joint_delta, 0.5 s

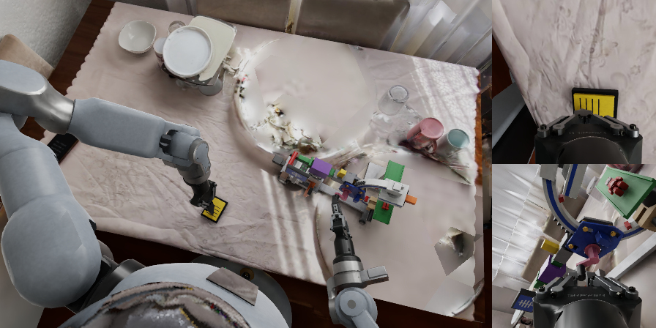R joints -73 30 -21 114 104 25 -3, 415 -137 114, 86 44 -26, -1 -50 -87, 13. L joints -16 -26 98 -114 143 -29 -39, 228 177 26, -26 -30 -92, 97 -6 -25, 0. Camera 100 -12 1011, 31 16 -94, 46 -89 0

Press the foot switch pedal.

R493478512514515498497487
